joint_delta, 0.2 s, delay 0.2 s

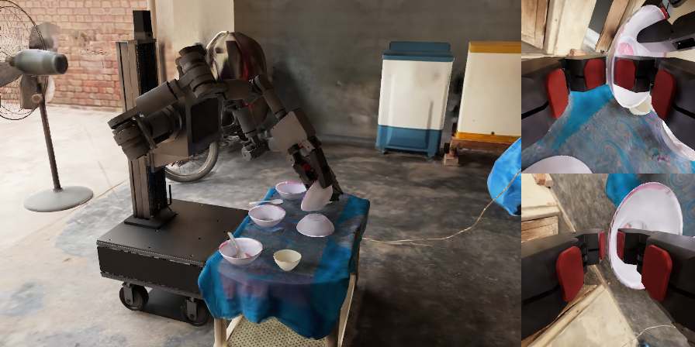R joints 30 111 -16 -57 -91 -87 17, 632 -152 266, 60 -20 -78, -64 47 -61, 39. L joints -112 -88 126 -89 -63 33 22, 633 -77 198, 46 -88 -12, -80 -47 37, 2. Camera 941 -1677 878, -32 88 -34, 94 34 0

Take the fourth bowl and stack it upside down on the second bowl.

R503483557479467456499526 L500502500501502501499498
